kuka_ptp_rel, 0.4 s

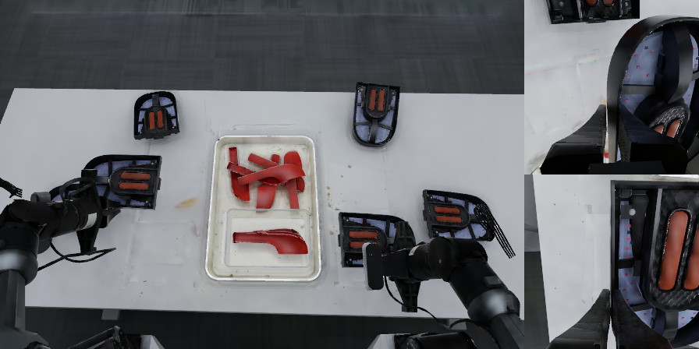R joints 4 61 -25 13 49 -94, 158 -245 89, 15 14 -98, 99 -1 15, 3. L joints 27 72 -39 -37 47 -40, 272 316 143, 46 -23 -86, 88 -5 48, 9. Camera 1 -2 856, 43 1 -90, 0 -100 -2

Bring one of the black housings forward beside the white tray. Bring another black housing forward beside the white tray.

R: PTP_REL {A1 0.02, A2 2.43, A3 8.23, A4 2.45, A5 -9.60, A6 -2.91}
R: GRIP(0.0)
L: PTP_REL {A1 5.82, A2 -5.65, A3 8.93, A4 -1.05, A5 1.36, A6 6.47}
L: GRIP(0.0)
